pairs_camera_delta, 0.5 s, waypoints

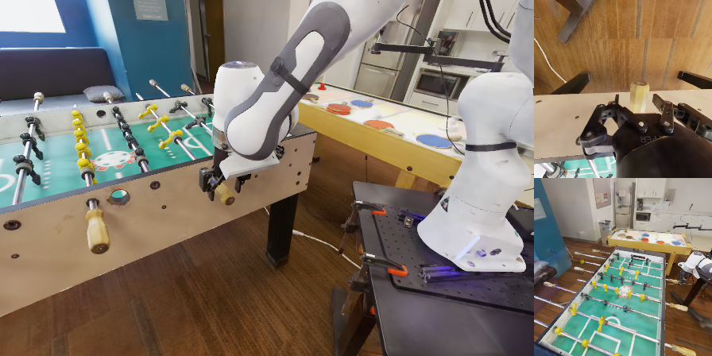R -118 46 671, -18 77 61, -81 24 -54, 77. Camera 484, 6 -83 -55

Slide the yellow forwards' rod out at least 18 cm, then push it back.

grip=-54
